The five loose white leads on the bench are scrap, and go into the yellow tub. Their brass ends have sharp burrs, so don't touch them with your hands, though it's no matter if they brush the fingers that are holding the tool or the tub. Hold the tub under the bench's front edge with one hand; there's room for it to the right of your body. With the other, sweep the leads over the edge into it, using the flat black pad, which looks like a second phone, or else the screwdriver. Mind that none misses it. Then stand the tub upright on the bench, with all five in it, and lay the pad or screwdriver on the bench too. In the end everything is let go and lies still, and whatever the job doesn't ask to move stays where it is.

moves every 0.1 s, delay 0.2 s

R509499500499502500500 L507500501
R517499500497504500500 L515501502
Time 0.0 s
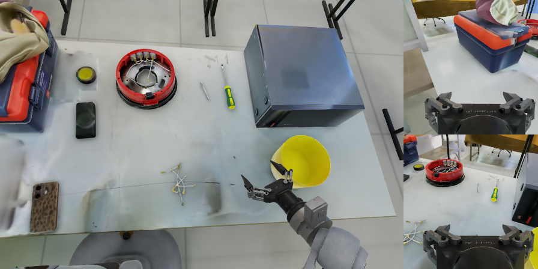C568 R562672294466557575590497544102e543645162 L302671284537556574589502454102e335628162

R528499500496507500500 L530503503498500501500
R533498501496508500500 L542504504497500501500e511492482
R539498501495509500500e518488502 L557502507497501501500e514493480
R543498501494510500500e522485503 L565504507496501502500
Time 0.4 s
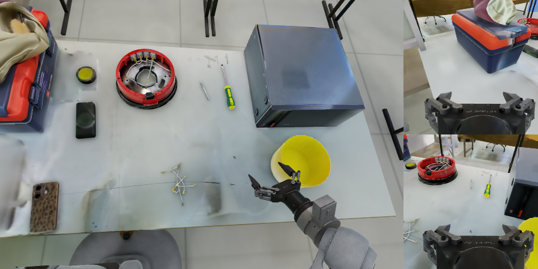C568 R570672294471560574593499538102e546643163 L309672285536557574590501455102e339629159

R545501499493511500494 L569502508497502502500
R544500499494511500494 L570501508497502501500
R544500500495510500491 L568502508497501501500
R544500501495510501494e528471501 L569501508497501502500
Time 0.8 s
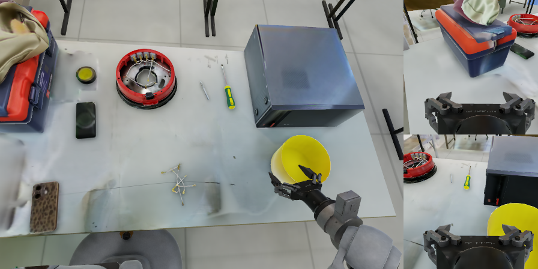C568 R587672293481566572597502524100e554638165 L333674287534562571590501456102e345628152

R545501500494511501491e538446493 L569500508497501501500e500495496
R546506495491511500493 L569500509497502501500e494495501
R545508495491510501489 L568503506496502501500
R544507496492510501492 L569500508498502501500
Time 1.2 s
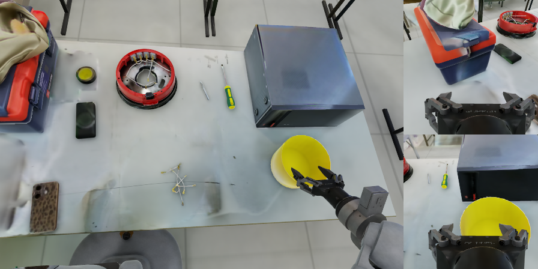C568 R604671294490571570600505508089e565626165 L359675290532566568590501457102e346628151

R545506496493511501487 L569505506496501502500
R545507496493511501491 L568508507495499501500e434468563
R541507497494510501487 L566513511495496501500e447499585
R537506497494508501491 L566515516496493501500e472537595
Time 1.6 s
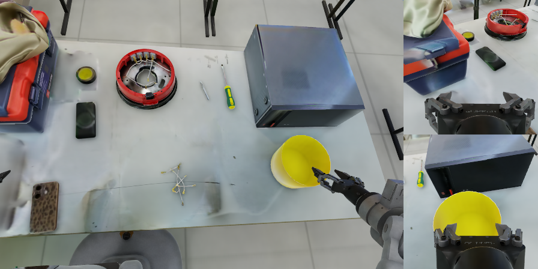C568 R621672293498577564599508493076e576608169 L384676294530569566591500459102e331619161

R530505497495506501490e513475516 L563519523496489502500e503568599
R525504498496506500494e510479514 L563523529496486502500e526580608
R514503497498503500500 L562530537496481502500e561596598
R505501498 L562534543496479502500e588595587
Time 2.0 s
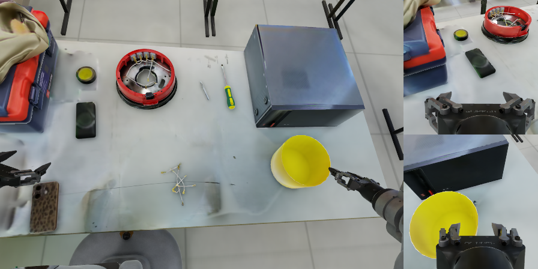C568 R633674292503581559598510481063e582598175 L405682300521572566596499471102e324630191

R502500499 L556534544496479501500e592573571
Re503482503 L539532539497480500500
Re504477504 L517527528498484501500
R502502497 L512521519498489501500
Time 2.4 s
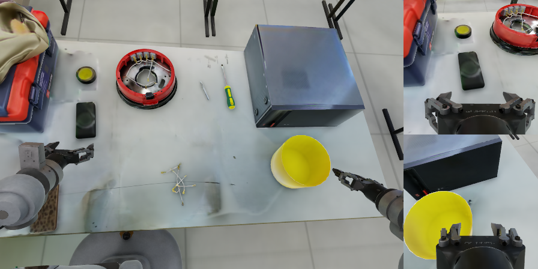C568 R636675292504582558597510480061e583595176 L425691314503575566600499497102e350659218

L503511510499494501500e515503512
L501505503e503500507
L499502500
hold
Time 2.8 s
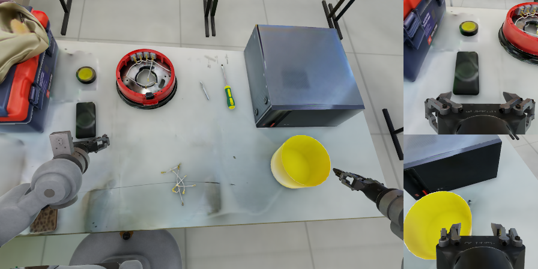C568 R636674292504582558598509480061e584591177 L431699323491576564599499515102e367666226

hold
hold
hold
hold
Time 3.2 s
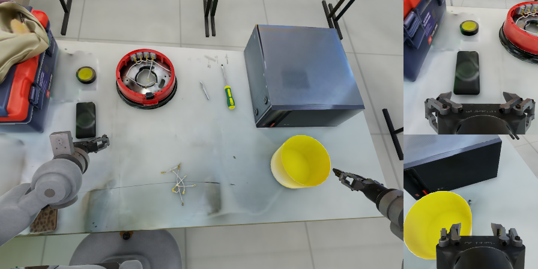C568 R636674292504582558598509480061e584590177 L430699323491576564599500515102e366666226

hold
R496508502500500500492 L495504509
R493516504500500500492 L490508518
R490523508499500500484 L480514529500500500489
R492525512499500500488e507495516 L477518535499500500489e480486522
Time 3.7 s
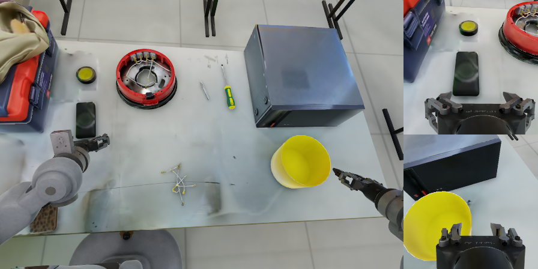C568 R636676292505581558597509479057e584590178 L430700325491576564599499514102e365665228

R494523514500499500484e508493520 L478520533499499501484e482486524
R499523509499499500490 L484518528500500502490
R501520507499500500488 L492518517499501501489
R501516508499500500493 L494515512500500501493
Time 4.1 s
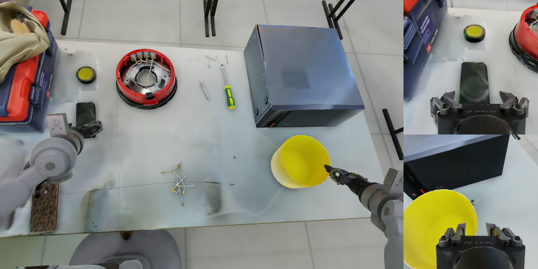C568 R633685298505581558598509480038e587589184 L423706338491576564599499514088e360661235

R500509505499500500468 L497509506500500500460e495495508
R500504501499500500471 L499504501499500500460e494495506
R500501499500500500482 L498499501500500500460
L500499500500500500460
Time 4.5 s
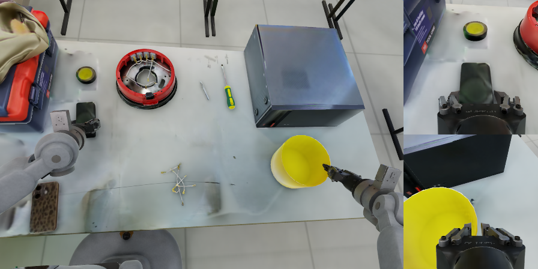C568 R634690300505582558598509480011e588589189 L422711342491577564599499514067e359659237

L500499500500500500460
L500499500500500500460
hold
hold
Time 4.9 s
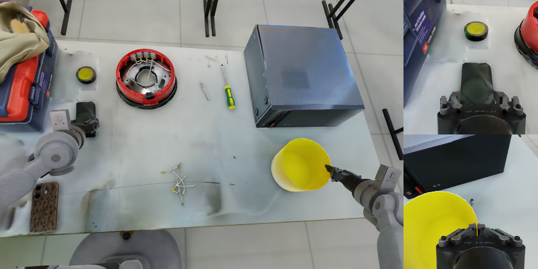C568 R634690300505582558598509480003e588589188 L421711342491577563599500514066e359659238

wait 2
R497490495 L505494498500502500490
R494480490 L511489495500503500490
R486477476 L520482492501506500490
R477481462 L527478488501509499490e493492512
R472490449 L533478485501514499490e486486515
R469495447 L531480486501517500490
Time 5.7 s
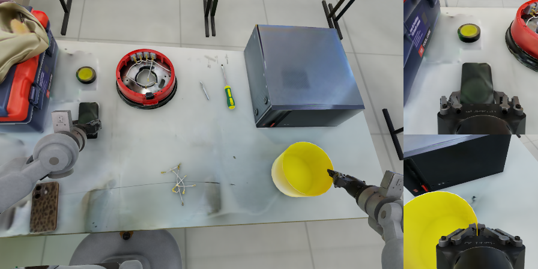C568 R630684292505582557598508480003e584588178 L427707339495577564600500508066e358658239

R468498446 L531489485500519500490
R468498446 L528494487500519500490e480479515
R468497446 L524499488500519500490e477474518
R468498445 L522499490501519500490
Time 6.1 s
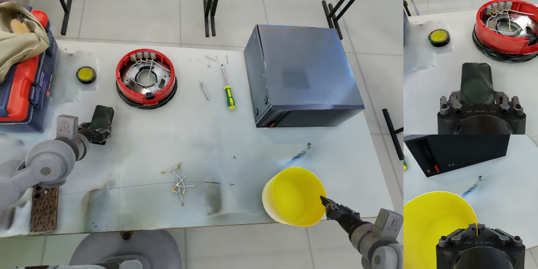C568 R618683270505582557598508480003e571585157 L439701333511577563599499483066e352653244

R468499444e450497458 L521501489501518501490
R468499444e445501460 L522501488500518500490e486476517
R469499447 L523501488500519500490e485472521
R468500447 L520500491501519501490
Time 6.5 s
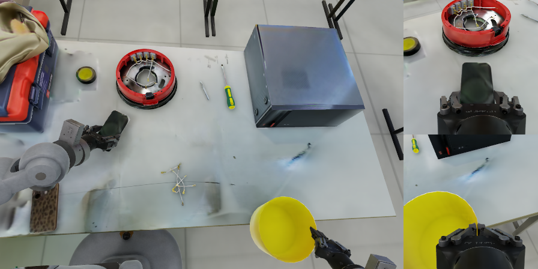C568 R605682247505582557598508480003e553581141 L449701328528577558590499457066e345644249

R464514453e445506476 L521502489500519501490
R460526462e448519480 L520503490500518500490
R457537484 L520503491500518500490e496472524
R458545495 L519504490500518501490e499469528
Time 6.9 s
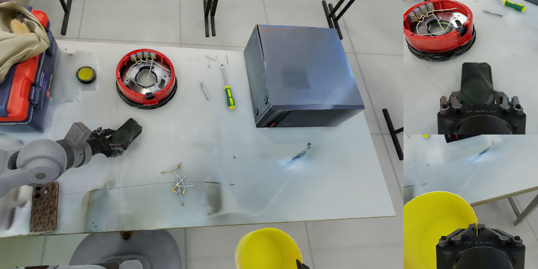C568 R591686226505582556598507480003e532581131 L459701322544576547574499433066e342635257

R457549501 L518502492501518501490
R458549501 L520503491500518500490
R459549501 L521503491500518500490
R460550500e503518503 L520502492501517501490e512472528
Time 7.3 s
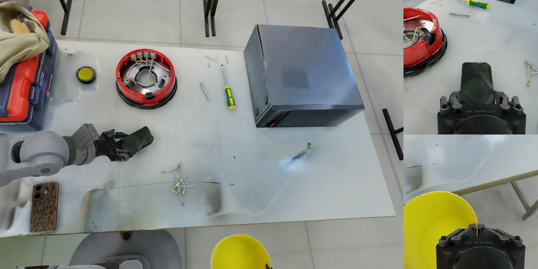C568 R574705223505582557598508480003e522590128 L468702317555576533553499415066e342625266

R461550499e510516504 L518502493500515501490e514470528
R460551497 L515502494500514500490
R466543498 L510503498501510500490
R473535499e511516506 L507503499500506501490e510483514
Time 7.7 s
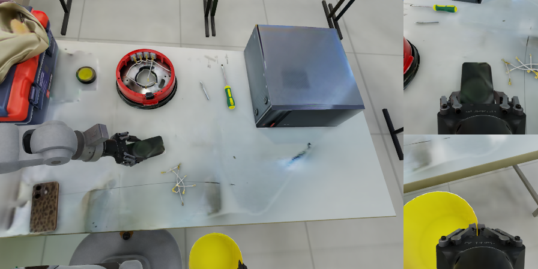C568 R559725224505582558598508480003e522598129 L477702312562576519530499405066e347616275

R484523499e520505506 L505500499500504500490e509480514
R489515497 L503500500501504500490
R496507498 L500502500
R500503500e507499502
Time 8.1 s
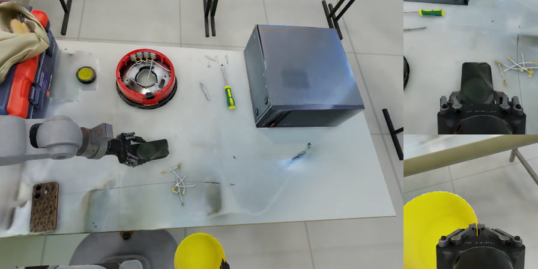C568 R549737224505582558598509480003e525604131 L480702311563576513521500402066e351610280

R502500500e507498502 L501500502
hold
R502500498
hold
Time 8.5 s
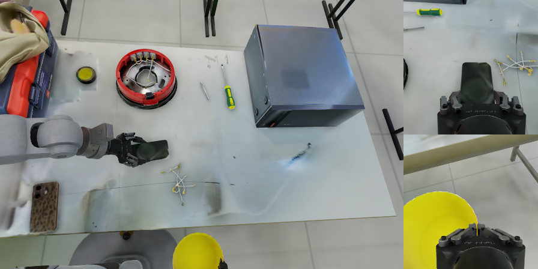C568 R548738224504582558598509480003e527604131 L480702311563577513520500402066e351610281

hold
R497500506 L510503503
R493500512 L521506506
R485499522e513506505 L533509510
R482499526e516508507 L538511515e540506518
